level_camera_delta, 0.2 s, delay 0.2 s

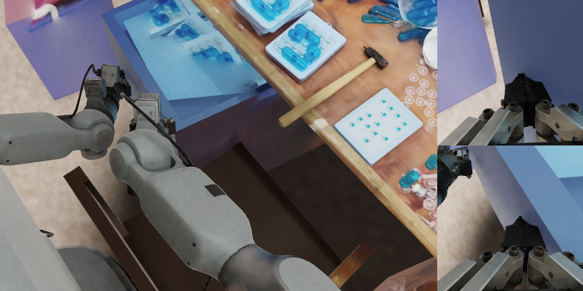R -134 952 481, -1 79 61, 100 -1 3, 0. L -260 1095 692, 5 56 83, 100 0 -6, 0. Camera 777, 0 92 40, 100 0 0

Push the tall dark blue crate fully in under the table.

R530493512502504497500 L528484505503503496500
